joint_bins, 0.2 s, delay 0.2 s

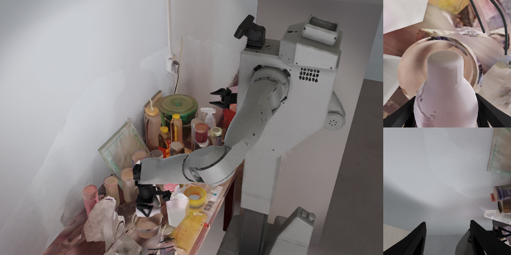R joints 48 -7 0 144 -110 -29 -5, 317 -106 371, 82 56 13, 0 23 -97, 48. L joints 70 88 -104 -104 -47 -46 42, 382 516 138, -5 -1 -100, -25 97 0, 60. Camera -231 1540 1373, 31 -77 -56, -93 -37 0

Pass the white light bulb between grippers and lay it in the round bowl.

128 128 128 128 128 128 128 135 125 122 125 134 125 133 123 152
